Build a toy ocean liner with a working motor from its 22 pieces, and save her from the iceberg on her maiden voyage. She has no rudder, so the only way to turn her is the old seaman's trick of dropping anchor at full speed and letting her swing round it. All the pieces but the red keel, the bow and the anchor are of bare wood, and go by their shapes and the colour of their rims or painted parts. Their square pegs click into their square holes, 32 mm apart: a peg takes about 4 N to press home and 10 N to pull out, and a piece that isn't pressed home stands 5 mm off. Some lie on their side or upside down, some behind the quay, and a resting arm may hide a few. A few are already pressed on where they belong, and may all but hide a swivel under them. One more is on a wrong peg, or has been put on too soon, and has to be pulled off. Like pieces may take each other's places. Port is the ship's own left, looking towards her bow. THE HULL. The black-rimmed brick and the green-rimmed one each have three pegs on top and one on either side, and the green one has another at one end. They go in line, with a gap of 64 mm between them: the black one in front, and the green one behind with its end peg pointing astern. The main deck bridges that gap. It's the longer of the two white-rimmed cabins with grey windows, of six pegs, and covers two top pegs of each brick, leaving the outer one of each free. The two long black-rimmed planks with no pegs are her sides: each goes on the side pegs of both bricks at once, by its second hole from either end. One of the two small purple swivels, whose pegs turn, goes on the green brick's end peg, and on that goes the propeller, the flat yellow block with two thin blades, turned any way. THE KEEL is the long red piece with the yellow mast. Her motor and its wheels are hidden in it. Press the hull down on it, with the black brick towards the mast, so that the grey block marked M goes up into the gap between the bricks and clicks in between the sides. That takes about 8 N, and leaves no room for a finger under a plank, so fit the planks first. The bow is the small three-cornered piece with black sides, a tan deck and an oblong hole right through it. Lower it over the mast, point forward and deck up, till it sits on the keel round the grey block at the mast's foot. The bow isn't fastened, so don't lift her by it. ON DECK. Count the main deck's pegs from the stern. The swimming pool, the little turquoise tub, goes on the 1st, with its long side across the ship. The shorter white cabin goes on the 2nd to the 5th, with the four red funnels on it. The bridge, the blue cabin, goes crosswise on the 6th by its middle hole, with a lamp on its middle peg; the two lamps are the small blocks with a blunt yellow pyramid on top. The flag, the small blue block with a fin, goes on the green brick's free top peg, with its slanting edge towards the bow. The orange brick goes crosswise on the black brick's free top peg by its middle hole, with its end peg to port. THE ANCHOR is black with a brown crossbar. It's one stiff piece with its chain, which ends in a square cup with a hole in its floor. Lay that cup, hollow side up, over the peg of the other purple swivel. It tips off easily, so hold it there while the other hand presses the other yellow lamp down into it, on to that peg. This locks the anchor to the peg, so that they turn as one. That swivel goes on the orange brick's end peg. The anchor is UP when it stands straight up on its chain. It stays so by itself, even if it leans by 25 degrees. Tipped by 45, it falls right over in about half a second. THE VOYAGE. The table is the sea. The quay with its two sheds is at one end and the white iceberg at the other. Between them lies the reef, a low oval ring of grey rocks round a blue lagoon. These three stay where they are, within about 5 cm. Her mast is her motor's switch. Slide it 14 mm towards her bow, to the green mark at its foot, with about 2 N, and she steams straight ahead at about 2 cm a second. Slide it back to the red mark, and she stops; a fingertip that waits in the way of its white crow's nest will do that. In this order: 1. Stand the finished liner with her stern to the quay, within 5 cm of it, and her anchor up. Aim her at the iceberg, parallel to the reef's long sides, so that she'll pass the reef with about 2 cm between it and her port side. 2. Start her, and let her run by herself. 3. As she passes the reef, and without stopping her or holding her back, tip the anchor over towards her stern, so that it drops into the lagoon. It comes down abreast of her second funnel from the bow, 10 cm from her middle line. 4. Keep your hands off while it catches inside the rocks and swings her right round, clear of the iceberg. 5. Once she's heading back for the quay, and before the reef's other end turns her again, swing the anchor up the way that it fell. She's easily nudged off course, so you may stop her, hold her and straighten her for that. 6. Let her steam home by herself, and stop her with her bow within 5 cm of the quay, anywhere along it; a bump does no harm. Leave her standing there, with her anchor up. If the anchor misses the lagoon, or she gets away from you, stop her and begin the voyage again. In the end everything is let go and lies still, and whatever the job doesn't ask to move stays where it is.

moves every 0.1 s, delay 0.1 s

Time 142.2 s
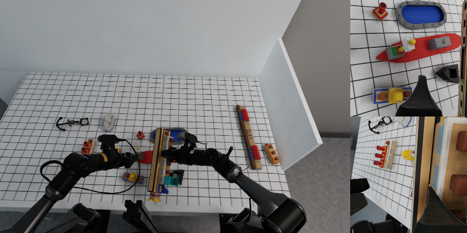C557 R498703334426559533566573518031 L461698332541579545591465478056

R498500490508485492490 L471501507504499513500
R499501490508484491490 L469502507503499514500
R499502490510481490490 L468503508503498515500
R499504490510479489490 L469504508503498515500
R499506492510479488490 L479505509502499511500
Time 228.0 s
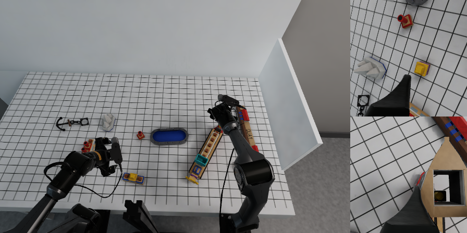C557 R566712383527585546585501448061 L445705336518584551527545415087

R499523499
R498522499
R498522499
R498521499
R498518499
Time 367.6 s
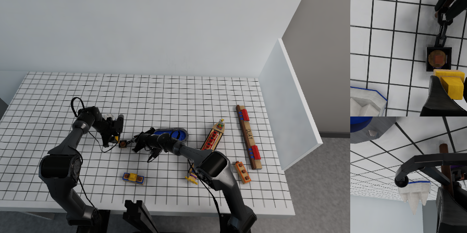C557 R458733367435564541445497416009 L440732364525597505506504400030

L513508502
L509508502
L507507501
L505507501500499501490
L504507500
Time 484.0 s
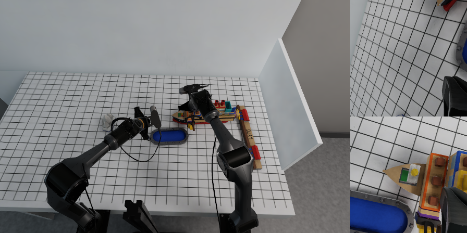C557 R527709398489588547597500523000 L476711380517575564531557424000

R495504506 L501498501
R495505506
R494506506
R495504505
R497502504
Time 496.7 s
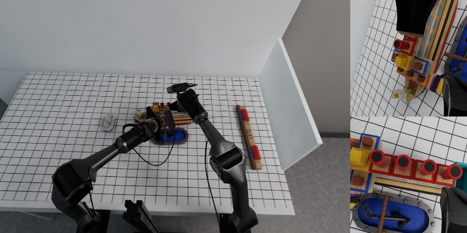C557 R514703394490586549598499522000 L489701374515574565532559426000

L500498498
L501498498
L501499498
L501499499
L501498499
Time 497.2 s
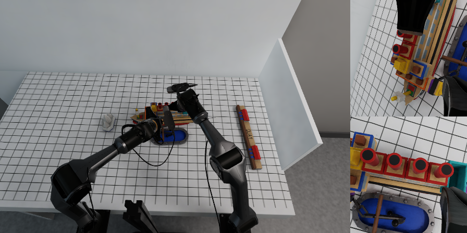C557 R514703394490586549598499522000 L489701373515574565532559426000

L501498499
L501498499
L501498499
L501498499
hold
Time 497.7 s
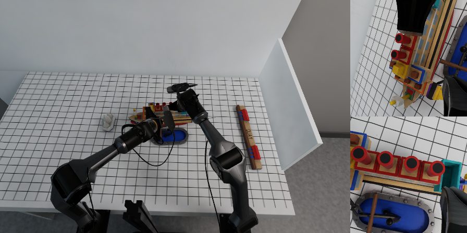C557 R514703394490586549598499522000 L489701373516574565532559425000

hold
hold
hold
hold
hold
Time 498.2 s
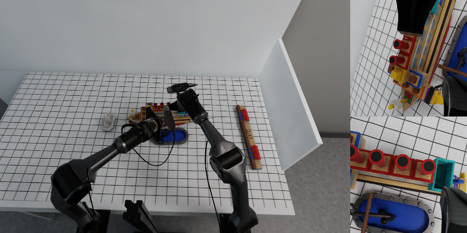C557 R514703394490586549598499522000 L490700373516575565532558425000

hold
hold
hold
hold
hold
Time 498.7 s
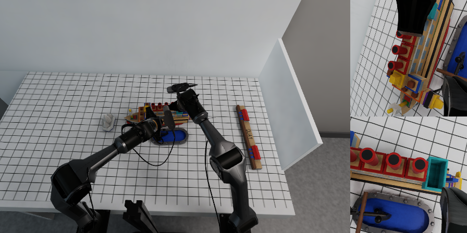C557 R514703394490586549598499522000 L490700373516575565532558425000

hold
hold
hold
hold
hold
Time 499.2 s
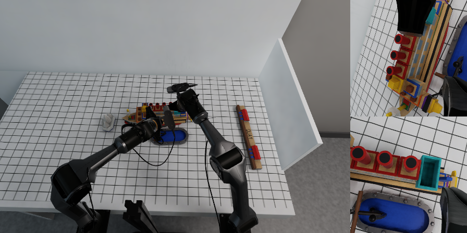C557 R514703394490586549598499522000 L490700373516575565532558425000

hold
hold
hold
hold
L489498496498497498500
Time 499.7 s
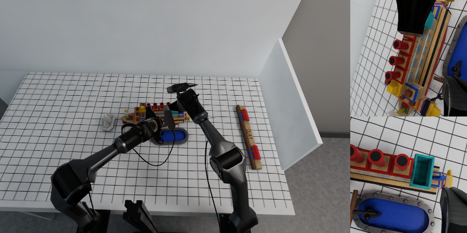C557 R514703394490586549598499522000 L490700373516575565532558425000

L479496492497494496500
L468496485495490494500
L460498482493488493500
L462500482493488494500
R506497493 L462502479493488493500
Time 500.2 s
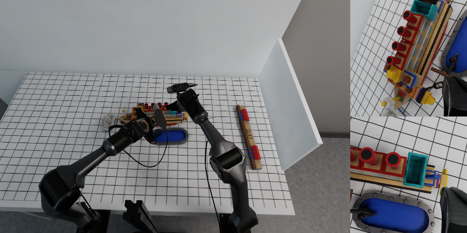C557 R514703394490586549598499522000 L479696368515576563545551427000

R511494487502501500500 L462503477493487492500
R513493484503501500500 L465504477493487492500
R517494479504502501500 L467505476492488492500
R521495473505502501500 L469506474493488493500
R523496469505502501500 L469507472493488492500
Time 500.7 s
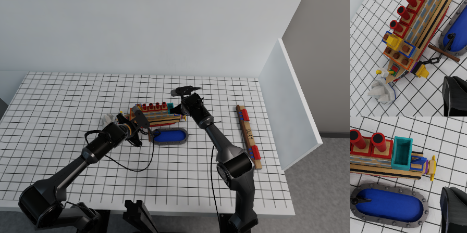C557 R520700386491585551598498520000 L465695360514580559561540432000

R523500468506501501500 L470509472493488492500
R522504467506500501500 L472511472493488492500
R522507467505500501500 L474511471493488492500
R514505478504500501500 L482510479494491494500
R513507478503499501500 L484511480495491494500
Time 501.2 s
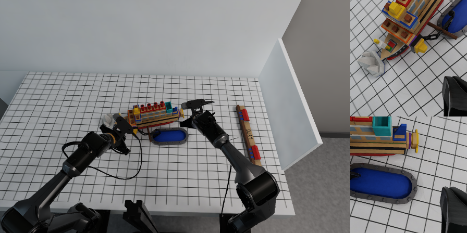C557 R530700371492582557598497518000 L453696350514582555575528440000

R515511475503499501500 L484513478495491493500
R519515469504499501500 L482514473494490492500
R513512478503499501500 L487512480495492494500
R512514478503499501500 L491513483495493495500
R513517476503498502500 L492514485496493496500
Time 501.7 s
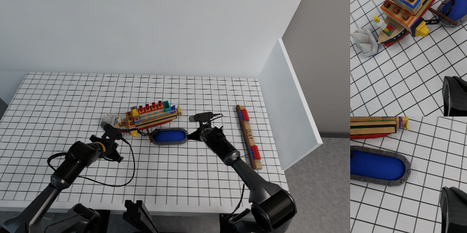C557 R536703360491580560598497519000 L448698342516583553583518447000

R516521470503499502500 L490515483495493495500
R510516479502499502500 L492512488496495496500
R510518481502499502500 L495513492497496497500
R510520481502498502500 L497514494497497498500
R510521480502498501500 L498513496498497499500
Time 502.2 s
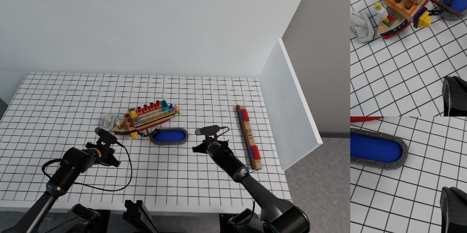C557 R542710349488578562598499521000 L445702337516585551587512452000

R507521488 L499509499
R504520495501499501500 L500506501
R501515499 L500504502
R499513504 L500503502
R499513507 L500503502
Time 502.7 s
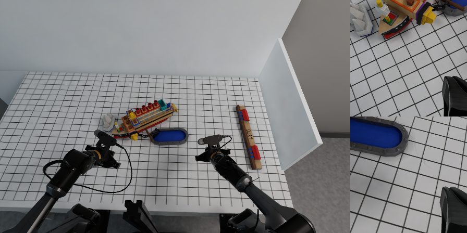C557 R543716346486577563598499522000 L445703336516585550588511454000

R499514508 L500503502
R499514506 L500503502
R499514505 L500503502
R499514505 L500503502
R500514505 L500502501
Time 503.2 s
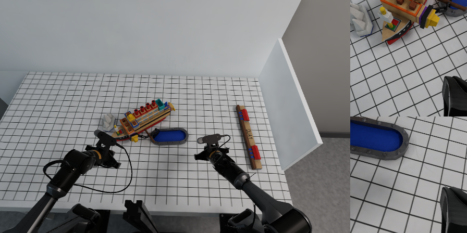C557 R543719349486576564597499522000 L445704337516585550588510454000

R500514505
R500512503
R501510501
R501508500
R501508499
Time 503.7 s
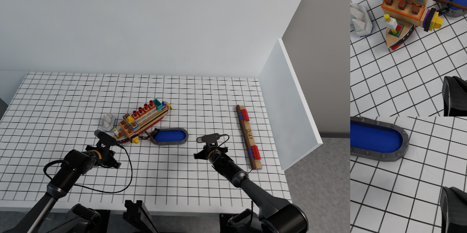C557 R542720350486576564598499522000 L445704337516585550588510454000

R501508499
R501508499
R501508499
R501508499
R501508499
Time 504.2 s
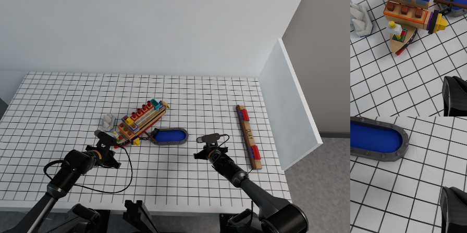C557 R542720350486576564598499522000 L445704337516585551588510454000

R501508499
R501507500
R500504500
hold
hold
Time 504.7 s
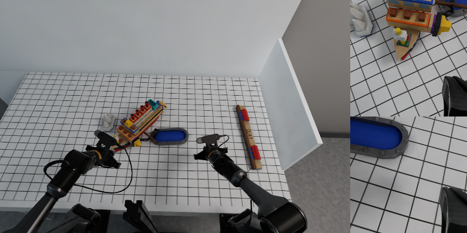C557 R543722350486577563598499522000 L445704337516585551588510454000

hold
hold
hold
hold
hold
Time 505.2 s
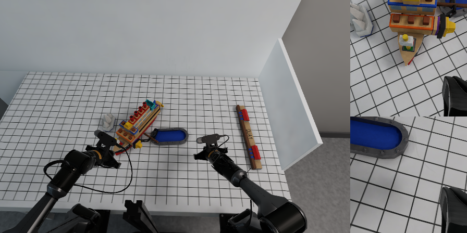C557 R543722350486577563598499522000 L445704337516585551588510454000

hold
hold
hold
hold
hold
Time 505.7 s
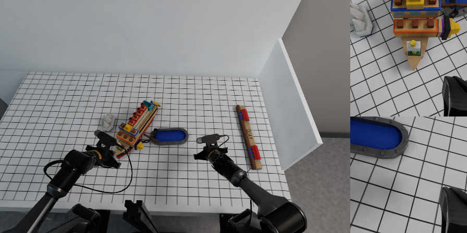C557 R543722350486577563598499522000 L445704337516585551588510454000

hold
hold
hold
hold
hold
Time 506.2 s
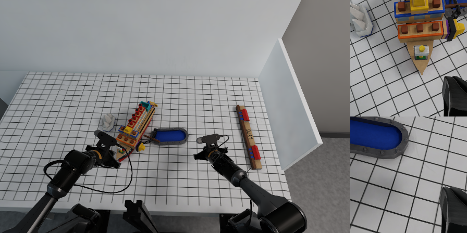C557 R543722350486577563598499522000 L445704337516585551588510454000

hold
hold
hold
hold
hold
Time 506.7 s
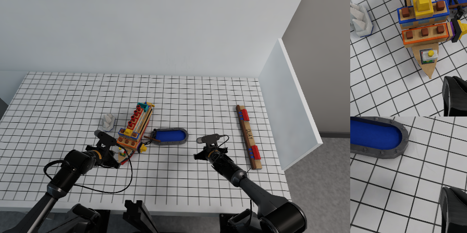C557 R543722350486577563598499522000 L445704337516585551588510454000

hold
hold
hold
hold
hold
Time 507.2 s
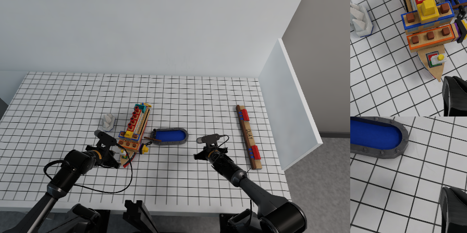C557 R543722350486577563598499522000 L445704337516585551588510454000

hold
hold
hold
hold
hold
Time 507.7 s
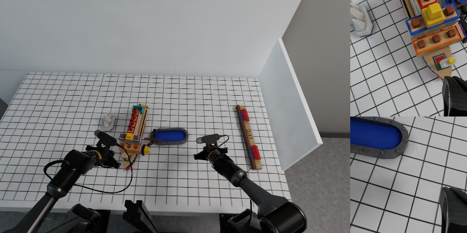C557 R543722350486577563598499522000 L445704337516585551588510454000

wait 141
R505494495 L508499507497499496532
R509489491 L517498513494498493532
R510484487 L527496521492497490522
R510483484 L534495526490496488500
R508484485 L532495525490495488500
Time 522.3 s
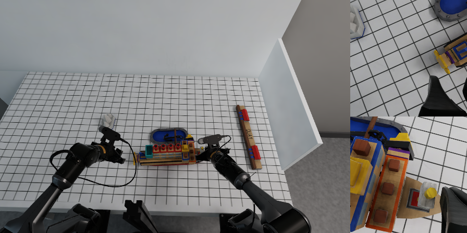C557 R544718347486577563597500522000 L452705342521588543589501455032

R508492485497498499540 L533498524490494487500
R508499485495495498540 L533499524489494487500
R507503486494494498539 L533501524488494487500
R505505486493491499519 L533502525488494487500
R503506485493489500505 L533504525488494488500
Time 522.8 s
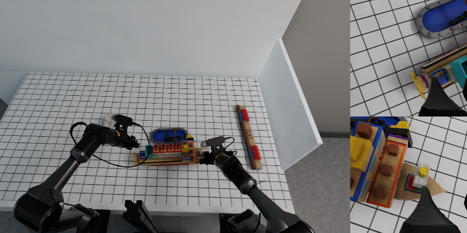C557 R547718342484580557596499528049 L466706353532589532591481463032

R501506484493487501500 L532505525488494488500
R497504487496486503500 L532507525488494488500
R494501490499485504500 L533509525488494488500
R492498492500485505500 L533509525488494488500
R491494495503486506500 L532511525488494488500
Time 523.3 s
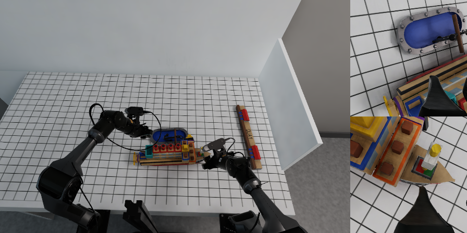C557 R546720338473583549590504544049 L478711363541589522590465474032

R490492498505487506500 L532512524488494488500
R489490500507487507500 L531514524488494488500
R492492500505491505500 L521507515491496491500
R493491502506492505500 L521508515491496491500
R493490504508493505500 L523510517491495491500
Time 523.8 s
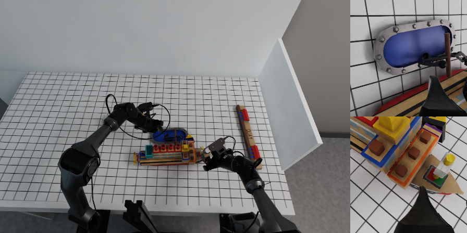C557 R543717339459577549581507558049 L491719372551585512586451488032

R493490505509492505500 L525513519491495490500
R494492504507494504500 L519510513492496492500
R496493504506495504500 L516507511494497493500
R496495504505496503500 L515504509495497493500
R496497504505496503500 L514504509496498494500
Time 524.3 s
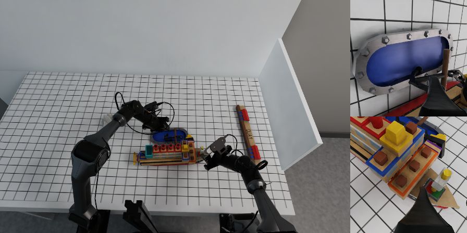C557 R542714342452569554576503565049 L498727378557582506582443499032

R496498503504497503500 L512503508496498494500
R497498502503498503500 L510501507497498495500
R498498502502499502500 L507497505498498496500
R498500502502499502500 L507496504499499496500
R499503502 L507497504499499497500
